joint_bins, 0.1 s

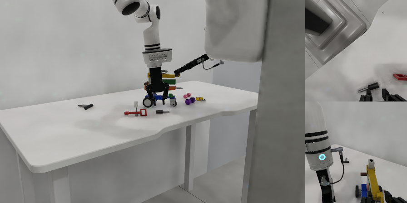R joints -26 110 -134 -114 -162 -20 -192, 314 -52 152, 72 49 -50, 56 -83 -1, 30. L joints -53 -104 135 75 -61 -76 161, 287 78 51, -4 -12 -99, 63 77 -12, 27. Camera -465 763 318, 73 -63 -26, -65 -76 0

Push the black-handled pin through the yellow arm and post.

128 128 128 128 129 128 127 127 130 125 124 128 132 124 115 112
